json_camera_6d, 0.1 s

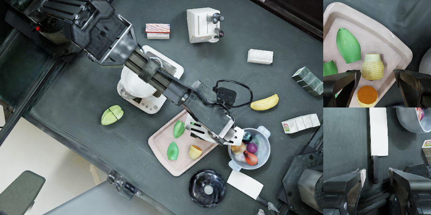R 307 301 669, 9 -62 78, 40 -70 -60, 35. L 139 81 688, 9 16 98, 95 30 -13, 49. Camera 731, -1 -10 -99
{"right": {"position": [0.307, 0.301, 0.669], "rotation": [-0.912, -0.366, -0.185, 0.400, -0.696, -0.596], "gripper": 0.035}, "left": {"position": [0.139, 0.081, 0.688], "rotation": [0.313, -0.941, 0.127, 0.946, 0.297, -0.131], "gripper": 0.049}}

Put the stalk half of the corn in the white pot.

{"right": {"position": [0.305, 0.302, 0.664], "rotation": [-0.901, -0.385, -0.202, 0.430, -0.718, -0.548], "gripper": 0.043}, "left": {"position": [0.136, 0.083, 0.697], "rotation": [0.311, -0.942, 0.121, 0.947, 0.298, -0.117], "gripper": 0.049}}
